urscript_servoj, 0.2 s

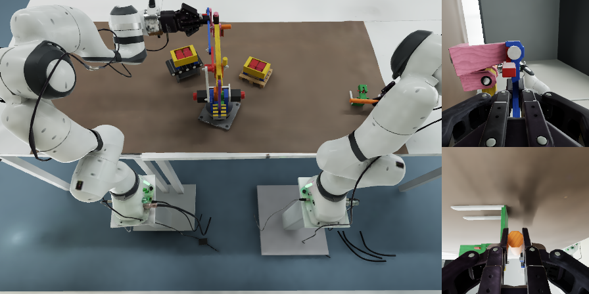R joints -15 14 -38 -124 37 95 24, 355 -646 58, 7 71 -71, -100 10 0, 19. L joints -104 -12 86 -126 -92 109 40, 520 77 342, 4 -100 2, -6 2 100, 10. Camera -294 6 982, 42 2 -91, 1 -100 -2
servoj([-0.2683, 0.2491, -0.6595, -2.1615, 0.6381, 1.6657, 0.4225]) # right
rq_move(201) # right
servoj([-1.8101, -0.2086, 1.4962, -2.2018, -1.6064, 1.9003, 0.6974]) # left
rq_move(227) # left

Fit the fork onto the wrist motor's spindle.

servoj([-0.2682, 0.2432, -0.6608, -2.1596, 0.6348, 1.6589, 0.4274]) # right
rq_move(255) # right
rq_move(255) # left
